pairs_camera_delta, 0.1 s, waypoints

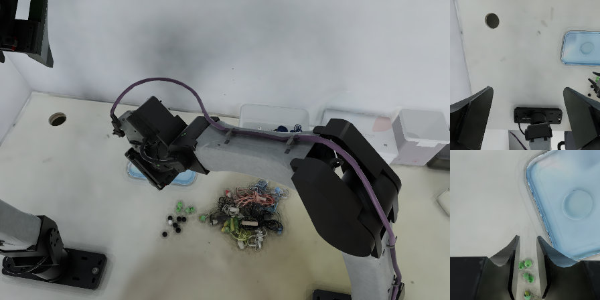R -153 59 727, -55 20 81, 54 -65 53, 20. L -351 -164 578, 6 7 100, 99 12 -7, 87. Camera 715, 0 -53 -85

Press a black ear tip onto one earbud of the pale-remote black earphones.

R: position x=+13 y=+5 z=-13 rotation rx=-4.3 ry=+8.8 rz=+5.3 grip=+1 | L: position x=+0 y=+0 z=+0
